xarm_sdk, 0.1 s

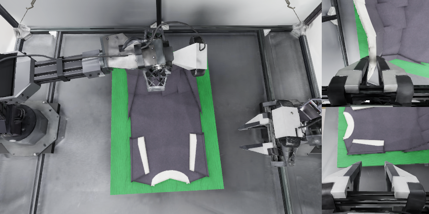R -69 -222 236, 1 69 -72, 100 -1 0, 42. L 142 10 244, 39 6 -92, -92 -4 -39, 12. Camera -156 -7 799, 29 0 -96, 0 -100 0
right.set_servo_cartesian([-69.4, -221.9, 235.8, 180.0, -43.5, 89.4])
right.set_gripper_position(508)
left.set_servo_cartesian([141.8, 10.4, 243.6, -156.9, 2.2, -86.7])
left.set_gripper_position(142)

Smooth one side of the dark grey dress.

right.set_servo_cartesian([-69.4, -221.9, 235.8, 180.0, -43.6, 89.4])
left.set_servo_cartesian([101.9, 8.9, 249.4, -151.3, 1.9, -86.6])
left.set_gripper_position(0)
